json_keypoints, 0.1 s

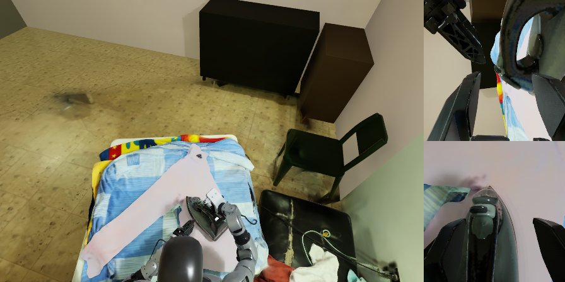R 358 -66 162, 56 56 -60, 69 -72 -2, 57. L 261 1 149, 74 -63 -24, -18 15 -97, 46. Camera -48 -45 1107, 63 -4 -78, -3 -100 3
{"right": {"points": [290.6, -133.8, 234.5, 331.6, -38.6, 162.7, 385.0, -94.0, 161.0]}, "left": {"points": [172.7, 76.9, 177.6, 254.9, 5.9, 117.0, 266.9, -4.3, 181.1]}}

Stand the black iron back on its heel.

{"right": {"points": [291.0, -125.9, 234.8, 330.8, -30.8, 161.9, 385.3, -87.0, 160.3]}, "left": {"points": [172.7, 76.7, 177.8, 255.1, 5.8, 117.0, 267.0, -4.5, 181.3]}}
